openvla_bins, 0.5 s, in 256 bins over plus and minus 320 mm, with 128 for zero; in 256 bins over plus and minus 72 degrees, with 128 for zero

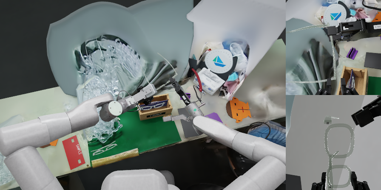R 144 -68 958, -55 -83 10, -28 7 -96, 46. L 41 -13 954, 65 -31 70, 48 87 -7, 18. Camera 1133, -1 -44 -90

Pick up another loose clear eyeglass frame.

128 128 128 128 128 128 1 126 129 125 128 128 128 68
